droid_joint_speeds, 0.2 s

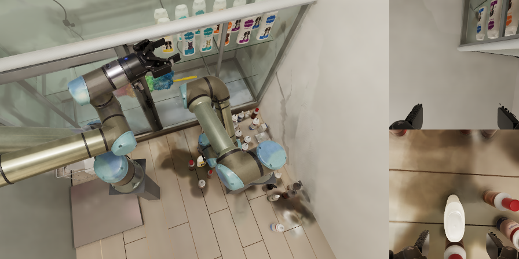R joints 110 3 126 -219 -90 -84, 210 -85 264, -1 0 -100, -97 -26 1, 69. L joints 25 -131 148 -198 -85 -4, 296 42 1169, 51 -86 0, 86 50 -9, 87. Camera -210 6 1642, 41 -3 -91, -7 -100 0

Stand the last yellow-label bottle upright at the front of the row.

[0.00, 0.48, -0.61, 0.12, 0.00, 0.00, 0.22, 0.00, 0.00, 0.00, 0.00, 0.00, 0.00, 0.00]
